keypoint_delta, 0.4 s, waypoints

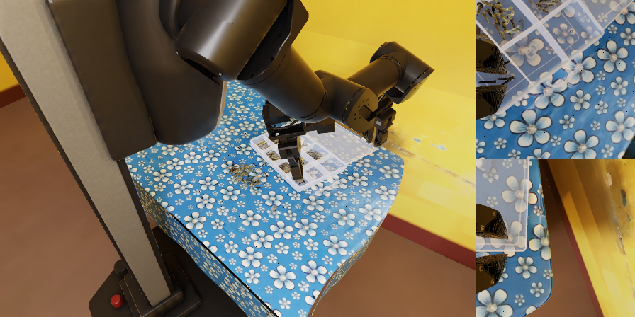R 456 645 751, 25 95 18, 57 0 -82, 18. L 191 670 615, 34 94 -6, -16 0 -99, 12. Camera 697, 0 69 72, 100 0 0

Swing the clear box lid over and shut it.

R503521498502500494497500501 L499474502501501505499501496
